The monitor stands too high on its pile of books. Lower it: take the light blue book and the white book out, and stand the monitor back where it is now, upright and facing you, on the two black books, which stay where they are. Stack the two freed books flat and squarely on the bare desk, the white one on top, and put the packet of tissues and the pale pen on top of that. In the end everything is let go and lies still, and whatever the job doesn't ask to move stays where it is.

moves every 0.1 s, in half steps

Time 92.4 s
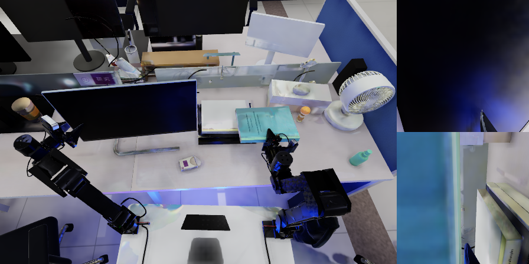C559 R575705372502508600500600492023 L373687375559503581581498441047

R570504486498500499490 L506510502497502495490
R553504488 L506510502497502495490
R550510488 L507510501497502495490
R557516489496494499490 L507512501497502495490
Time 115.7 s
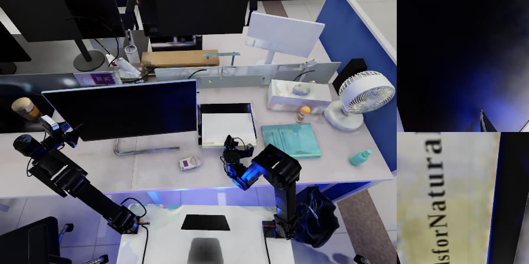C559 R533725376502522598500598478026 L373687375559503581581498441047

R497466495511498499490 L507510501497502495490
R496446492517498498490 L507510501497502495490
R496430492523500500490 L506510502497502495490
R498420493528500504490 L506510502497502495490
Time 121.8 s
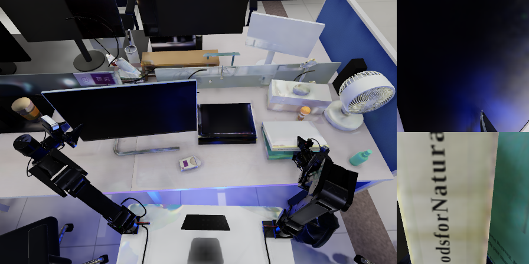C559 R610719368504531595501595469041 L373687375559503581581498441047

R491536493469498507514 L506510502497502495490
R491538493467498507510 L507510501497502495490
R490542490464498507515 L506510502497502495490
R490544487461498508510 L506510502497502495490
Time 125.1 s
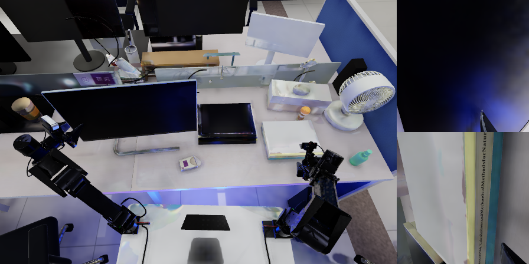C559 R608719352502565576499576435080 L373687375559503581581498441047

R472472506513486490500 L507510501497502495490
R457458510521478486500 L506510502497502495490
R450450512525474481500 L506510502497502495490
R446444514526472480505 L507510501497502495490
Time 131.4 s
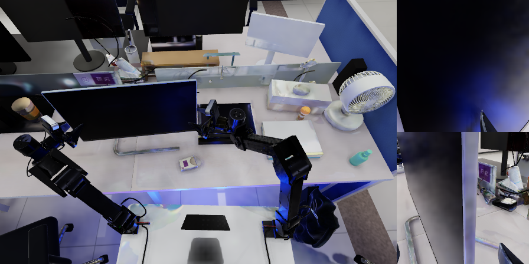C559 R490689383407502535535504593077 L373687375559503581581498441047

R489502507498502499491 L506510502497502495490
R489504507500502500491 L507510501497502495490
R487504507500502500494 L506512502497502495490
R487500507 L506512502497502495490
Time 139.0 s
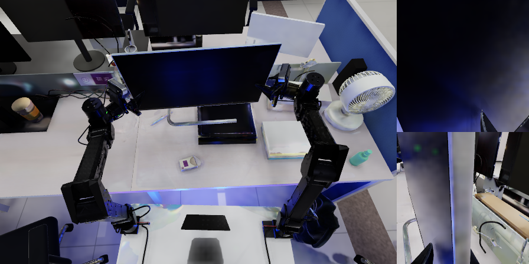C559 R554656399407500537537490592022 L440658393560500580580506440047

R556494523511502496490 L572426505534506502490
R551494519511502496490 L568424505534506502490
R555498520508502496490 L571420507536506500490
R558496523508502496490 L575412508537506498490
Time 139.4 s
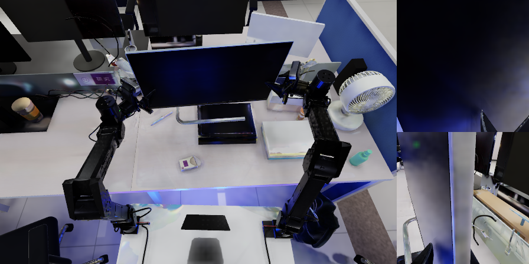C559 R564657402407501537536490593022 L450658396559500580580505441047

R552498521508504496490 L568412505538506497490
R554498519507504498490 L569408503538506494490
R557498524507502498490 L572402505539506492490
R552496521507504498490 L566400503539506492490
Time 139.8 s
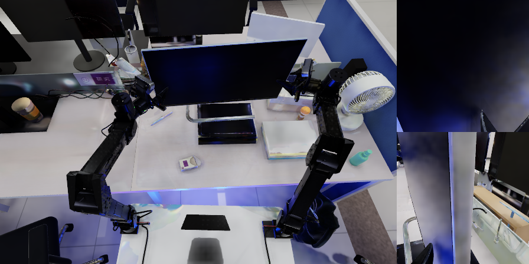C559 R577657405407502537536490593022 L464659399560501580580505440047

R554502519507504498490 L569400503540506491490
R558504523507504498490 L570398504540506488490
R548524523506504499490 L560420504540506488490
R528544519507504501490 L541442499541506486490
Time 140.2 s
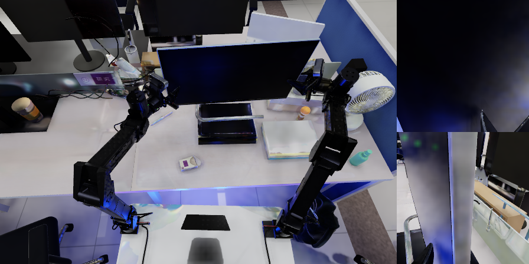C559 R588660407407503537536490593022 L474661402560501580580505440047

R505554519507504501490 L517450495543504488490
R499558517507504501490 L511454493540504488490
R499552514498504503490 L509464495527506488490
R499546514491504505490 L511476499517506488490
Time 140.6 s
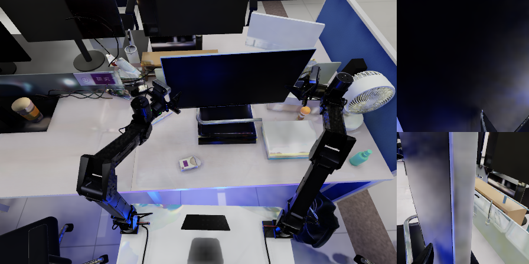C559 R588669408407502536536490593022 L475670403560502580580506440047

R499540514487504507490 L511484499510506487490
R500536513485506506490 L511486499507506488490
R501530511488506506490 L513484500507506491490
R503518510493504502490 L514466498515506491490
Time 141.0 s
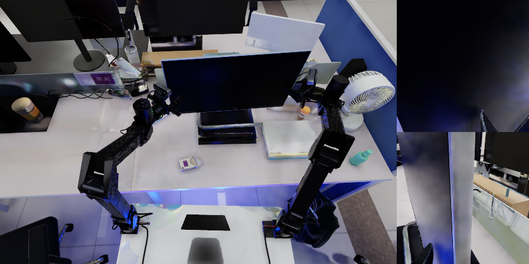C559 R588673409407501537537497593022 L475675403560506580580501440047

R503522510492504504490 L511476499512506491490
R503526510490504503490 L511486499507506491490
R503528510489504504490 L513492500505506491490
R503530510488504503490 L513496500502506491490
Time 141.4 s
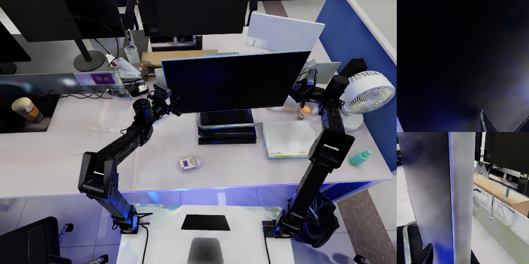C559 R588673409407501537537497593023 L475675403560506580580501440047

R503532510486504505490 L513502500501506493490
R503534510486504505490 L513508500499506492490
R503538510485504506490 L513514500496506492490
R503540510485504506490 L513518500493506492490
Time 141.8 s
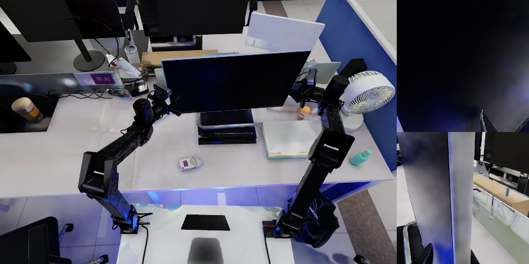C559 R588673409407501537537498593023 L475675403560506580580501440047

R503538510485504506490 L511518499493506492490
R503538510485504506490 L511518499493506492490
R503538510485504506490 L511518499493506492490
R503538510485504506490 L511518499493506492490
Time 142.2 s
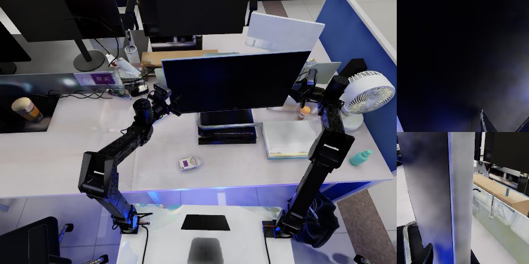C559 R588673409407501537537498593023 L475675404560506580580501440047

R503538510484504508490 L511518499493506492490
R503538510485504506490 L511518496495506493490
R501536508485504506490 L509518495494506495490
R501534508486504505490 L509518495492506497490
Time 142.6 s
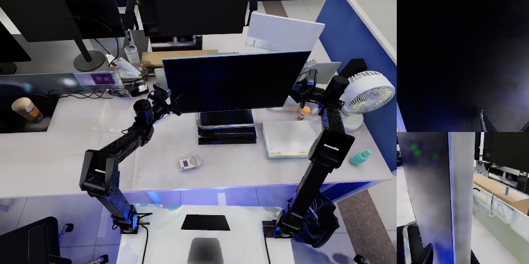C559 R589674409407501538538499593023 L475675404560503580580499440047

R500534510485504506490 L511516493491506498490
R500534510486502505490 L511516493491506498490
R501534508486502505490 L511516493493506499490
R501534508486504505490 L511516493493506499490
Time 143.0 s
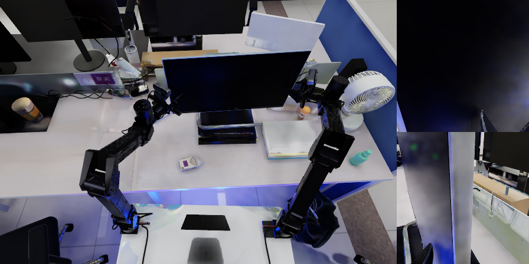C559 R589674410407501538538499593023 L475675404560503580580499440047

R499534507486504505490 L511516493493506499490
R499534507488504506490 L511516493493506499490
R499534507488504506490 L511516493493506499490
R499534507486504505490 L509516492493506499490
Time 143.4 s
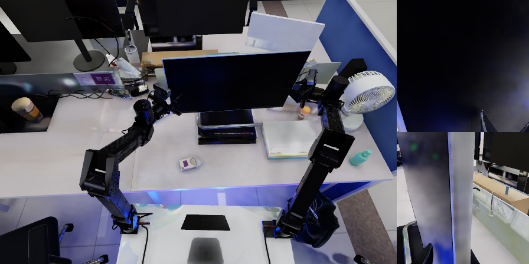C559 R589674410407501538538499593023 L475675404560503580580499440047

R499534507486504505490 L509516492493506499490
R499534507486504505490 L509516492493506499490
R499534507486504505490 L508516493493506499490
R499534507486502505490 L508516493493506499490
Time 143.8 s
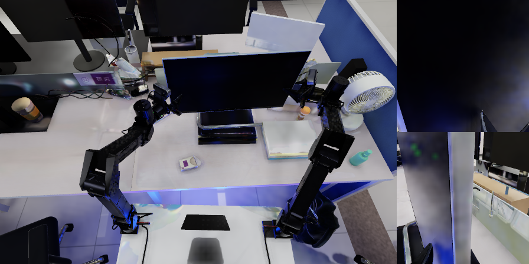C559 R589674410407502538538499593023 L475675404560503580580499440047

R501534508486504505490 L509516492492506501490
R499534507488502506490 L509516492492506501490
R499534507488502506490 L509516492492506501490
R499534507488504506490 L509516492492506501490
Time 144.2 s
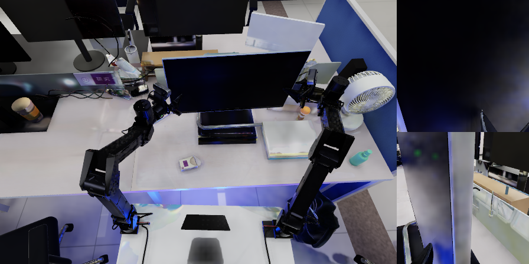C559 R589674410407502538538499593023 L475675404560503580580499440047

R499534507488502506490 L509516492492506501490
R499534507488502506490 L508516493492506501490
R499532507486502505490 L508516493493504499490
R499532507486502505490 L508516493493504499490
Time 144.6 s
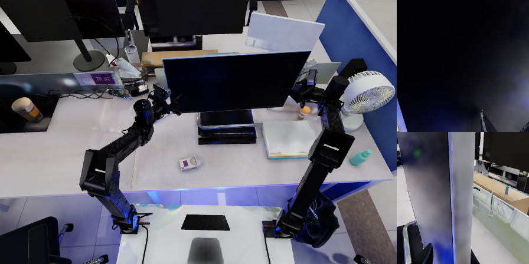C559 R589674410407502538538499593023 L475675404560503580580499440047

R499532507488502506490 L508514493493504499490
R499534507488502506490 L508514493493504499490
R499534507488502506490 L508516493494504501490
R499534507485502506490 L508516493494504501490
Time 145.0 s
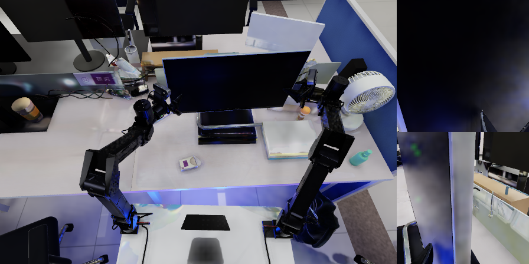C559 R589674410407502538538499593023 L475675404560503580580499440047

R499534507485502506490 L508514493494504501490
R499534507486502505490 L508514493494504501490
R501534506488502506506 L508514493494504501490
R502534507488502506500 L506514492494504501490
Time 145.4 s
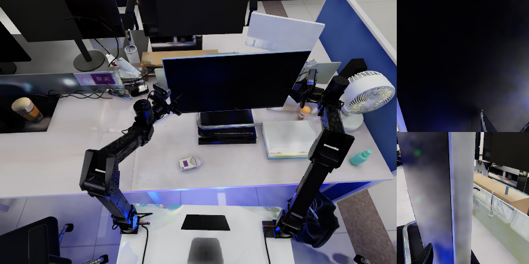C559 R589674410408502538538499592023 L475675404560503580580499440047

R502534507488502506515 L507514491493504499490
R503532502488500506514 L506516492494506501490
R505528494488496506527 L506516492495506503509
R513530493488498506519 L506514492496506505510
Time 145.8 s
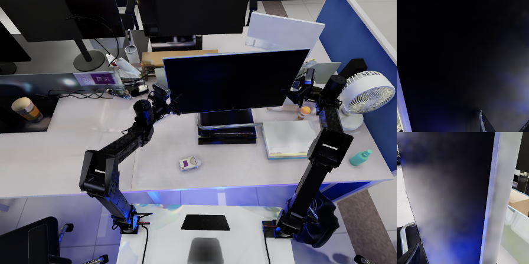C559 R587674410407502538538499593044 L475675404559503580580496441045

R527532495488506506526 L501514486496506505525
R536534496485510506517 L491500483503502505517
R546526490489514504527 L478490480509496505527
R550520488492516504519 L468482480512492504519
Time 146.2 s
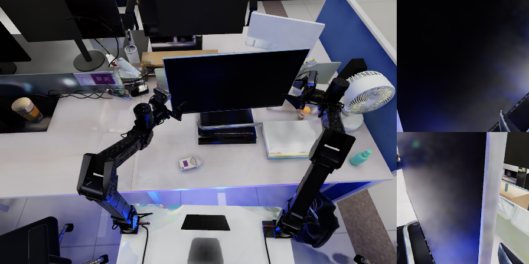C559 R590675408408502540540501592082 L475680399562508578578492438082

R558520487493524502510 L470480484512492504510
R563522488492532504500 L469476491515490504500
R560522486492532504500 L467478490515488504500
R554520486495530503500 L463480489516486505500
